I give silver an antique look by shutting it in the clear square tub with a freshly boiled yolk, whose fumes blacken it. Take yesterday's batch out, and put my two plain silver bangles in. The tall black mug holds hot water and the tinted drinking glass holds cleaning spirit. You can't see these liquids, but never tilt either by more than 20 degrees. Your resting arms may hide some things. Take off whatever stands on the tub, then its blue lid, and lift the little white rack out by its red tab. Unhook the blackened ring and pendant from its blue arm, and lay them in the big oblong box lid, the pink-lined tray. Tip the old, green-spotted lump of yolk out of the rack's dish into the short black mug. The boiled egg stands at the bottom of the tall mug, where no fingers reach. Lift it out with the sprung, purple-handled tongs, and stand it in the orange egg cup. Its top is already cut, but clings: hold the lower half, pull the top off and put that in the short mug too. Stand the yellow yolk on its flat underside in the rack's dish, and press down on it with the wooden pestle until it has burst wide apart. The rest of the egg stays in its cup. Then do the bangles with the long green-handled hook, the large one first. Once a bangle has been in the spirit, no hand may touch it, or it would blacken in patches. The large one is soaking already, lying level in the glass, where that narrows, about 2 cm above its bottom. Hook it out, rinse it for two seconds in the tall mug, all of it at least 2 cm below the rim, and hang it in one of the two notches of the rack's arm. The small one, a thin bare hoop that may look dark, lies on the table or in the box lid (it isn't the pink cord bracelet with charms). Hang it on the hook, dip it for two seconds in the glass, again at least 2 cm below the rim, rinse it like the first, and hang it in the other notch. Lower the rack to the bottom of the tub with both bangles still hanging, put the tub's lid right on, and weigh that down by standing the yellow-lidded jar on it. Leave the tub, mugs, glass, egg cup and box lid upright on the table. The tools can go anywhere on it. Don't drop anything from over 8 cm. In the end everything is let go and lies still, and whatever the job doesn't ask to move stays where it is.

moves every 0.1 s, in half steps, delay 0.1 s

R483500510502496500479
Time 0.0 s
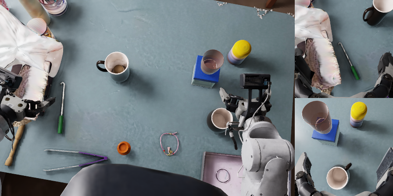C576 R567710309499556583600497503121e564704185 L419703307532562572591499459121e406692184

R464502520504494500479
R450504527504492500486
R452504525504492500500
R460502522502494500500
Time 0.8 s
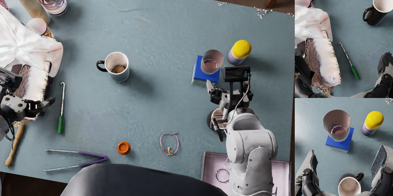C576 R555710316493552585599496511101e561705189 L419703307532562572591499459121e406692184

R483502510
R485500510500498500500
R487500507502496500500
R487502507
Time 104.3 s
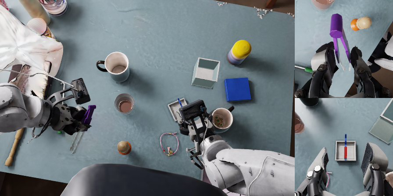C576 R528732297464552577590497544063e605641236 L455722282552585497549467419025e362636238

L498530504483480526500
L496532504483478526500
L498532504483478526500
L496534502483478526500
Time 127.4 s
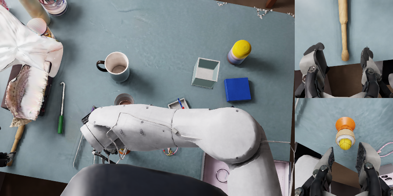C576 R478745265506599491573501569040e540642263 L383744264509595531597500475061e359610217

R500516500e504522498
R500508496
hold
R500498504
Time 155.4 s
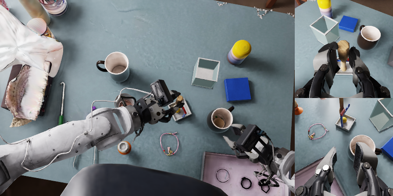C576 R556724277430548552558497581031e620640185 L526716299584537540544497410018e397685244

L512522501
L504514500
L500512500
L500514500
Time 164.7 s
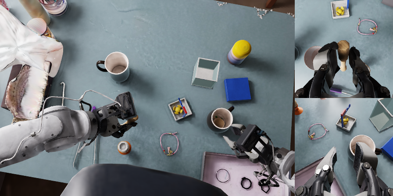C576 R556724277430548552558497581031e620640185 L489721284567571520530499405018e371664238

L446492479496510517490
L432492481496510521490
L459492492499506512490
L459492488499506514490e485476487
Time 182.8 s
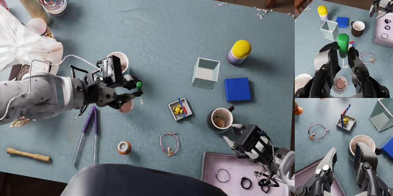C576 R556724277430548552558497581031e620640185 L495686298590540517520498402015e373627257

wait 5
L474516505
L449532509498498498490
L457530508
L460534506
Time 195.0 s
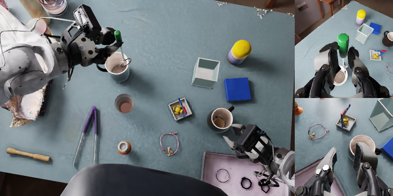C576 R556724277430548552558497581031e620640185 L485677329581540543548497412015e371635254

L551508473500510500490
L553518472502510500490
L548522473500510498490
L532528481498508498490
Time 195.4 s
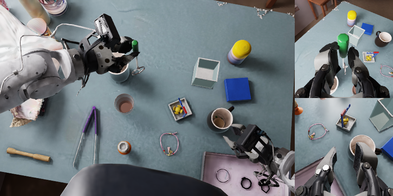C576 R556724277430548552558497581031e620640185 L495680323584540537542497409015e374637258

L525530487500508500490
L521532488500508500490
L517524490e511522507
L510514495e504518502
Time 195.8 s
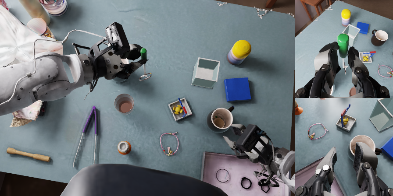C576 R556724277430548552558497581031e620640185 L499686321586540533537497407015e377640260

L506510497500502500490
L504512500
L506514497
L506512495498502500490
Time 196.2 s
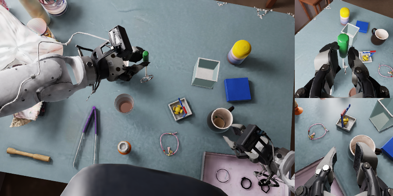C576 R556724277430548552558497581031e620640185 L500688320586540532536497407015e378642261

L506512497
L504510498500502500490
L504510498
L504508498
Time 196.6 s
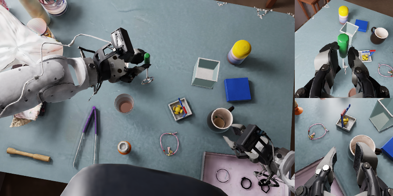C576 R556724277430548552558497581031e620640185 L500690320586540531536497407015e379643261

L504504498
hold
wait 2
L521508494500502498490
L543514488
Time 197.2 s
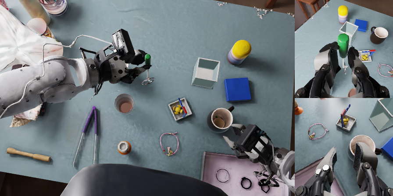C576 R556724277430548552558497581031e620640185 L502691320586540531535497406015e380644263

L560520478
L564522477
L564524475
L562522478
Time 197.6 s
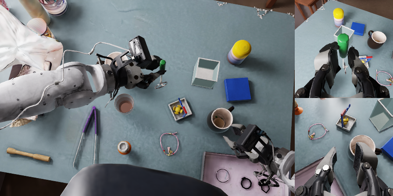C576 R556724277430548552558497581031e620640185 L514695316587539531535497406015e387648267

L560520474500502502490e540536514
L557520472e537538510
L543510465
L530504461
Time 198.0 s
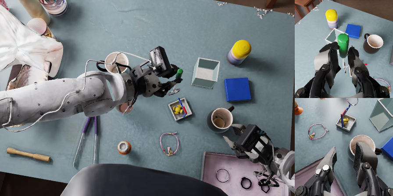C576 R556724277430548552558497581031e620640185 L525698311586540531535497406015e394654269

L522500456
L521500454
L518502464
L517504472
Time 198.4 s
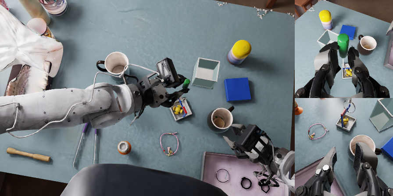C576 R556724277430548552558497581031e620640185 L528698304586540531535497406015e395655270

L515510488
L516514496
L508520503
L504522500
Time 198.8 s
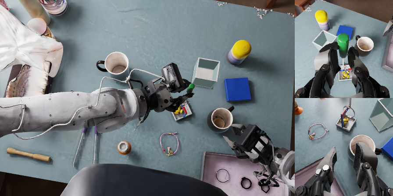C576 R556724277430548552558497581031e620640185 L531701302587540530534497406015e398657270

L500526498
L500528496e503522490
L496530500e501522488
L494528505
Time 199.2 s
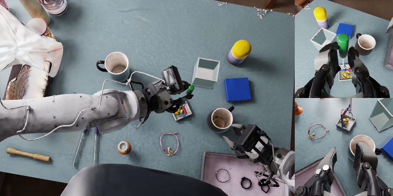C576 R556724277430548552558497581031e620640185 L531706302587540530534497406015e399660269

L495520507
L497510508
L497504510
L495500513
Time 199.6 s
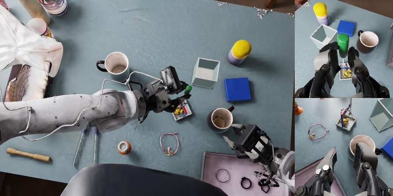C576 R556724277430548552558497581031e620640185 L530709304586540530534497406015e399662268

L497496512
L497496514
L495496515
L497496510
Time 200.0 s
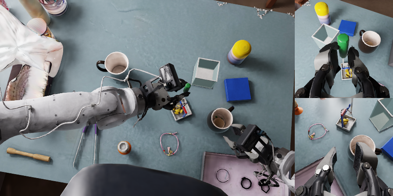C576 R556724277430548552558497581031e620640185 L529709306586540530534497406015e399661269

L499494506
L498496504
L500496504
L500496504
L500496502
L500496502
L500496502
L500496502
L500496502
L500496502
L500496502
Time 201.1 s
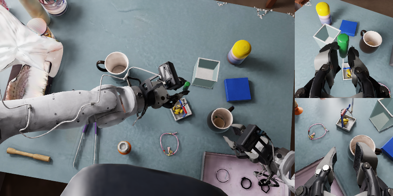C576 R556724277430548552558497581031e620640185 L529709306587540530534497406015e399661269

hold
hold
hold
hold
R503512486491504489526 L515490513
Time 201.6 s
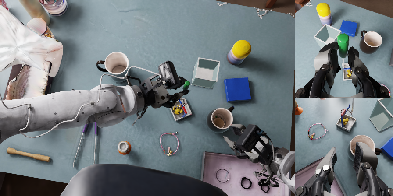C576 R556724277430548552558497581031e620640184 L529709307587540530534497406015e399661269

R505524469480508480526 L529478525
R503520468478510482518 L516452522
R501514472480510484500 L493434511
R502514476484508486500 L484432504
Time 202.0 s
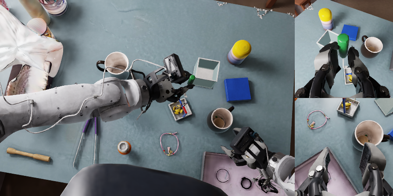C576 R558730270441566548563501577057e619640180 L531701310586540530534497406015e399659270

R500514476484508486500 L464448498500498498490e458486484
R501518472482508484500 L445460494e443488474
R499514474482506486500 L441472492500498500490
R499514474482508486500 L439486492
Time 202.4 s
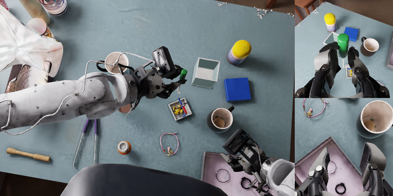C576 R559734265452577542568503573057e619640178 L522692310586539531535497406015e390654267

R499516474482508484500 L433498491500498500490
R497516472482506486500 L429504493
R497518472482506486500 L430506487
R499520470482506484500 L427508489500498502490
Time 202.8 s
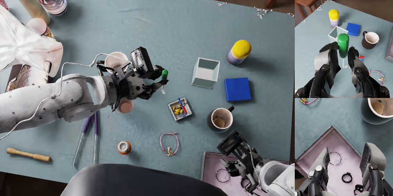C576 R560737260463586535572503569057e619640180 L510691309586539532536497407015e381651261

R497518470482506484500 L431510489e453490451
R498522464478508482500 L441522490498498500490e464498457
R498526460476508480500 L451530493
R497518470483504488500 L469526495
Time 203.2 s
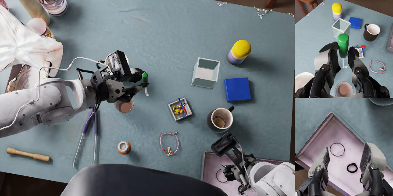C576 R562742253479595523578502563057e620640188 L497693307586539533537497407015e373648253

R497516474485504487500 L486516497
R501518472482508486500 L498506498
R497518470483504488500 L498506498
R498512480489502491500 L498504498
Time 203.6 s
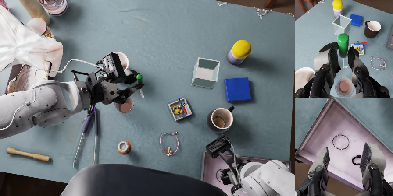C576 R562746247488599512581502559057e620640197 L495695307586539533537497407015e372648251

R501512486491502493500 L498504498
R503512486491504493500 L500504498
R503510486491504493500 L500504498
R501508486491502493500 L500504498
